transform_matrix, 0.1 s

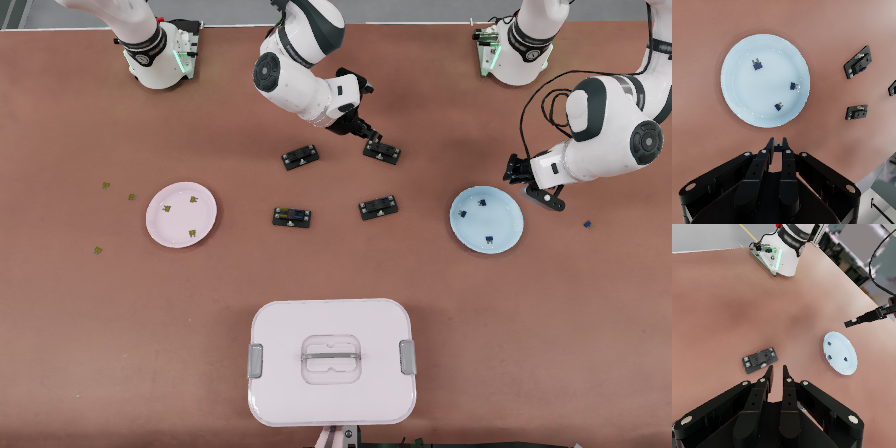R 314 95 146, -12 60 -79, 68 63 37, 18. L 407 429 105, -28 -25 -93, -35 -87 34, 16. Camera 869 28 1034, -35 -3 -94, -1 100 -2
right matrix: -0.718 0.685 -0.122 0.314 0.495 0.626 0.602 0.095 0.488 0.372 -0.789 0.146; gripper: 0.018
left matrix: 0.895 -0.349 -0.276 0.407 -0.419 -0.872 -0.254 0.429 -0.152 0.343 -0.927 0.105; gripper: 0.016

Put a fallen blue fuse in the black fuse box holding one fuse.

right matrix: -0.718 0.685 -0.122 0.314 0.495 0.626 0.602 0.095 0.489 0.372 -0.789 0.146
left matrix: 0.918 -0.201 -0.341 0.400 -0.312 -0.898 -0.310 0.390 -0.244 0.391 -0.888 0.113; gripper: 0.000
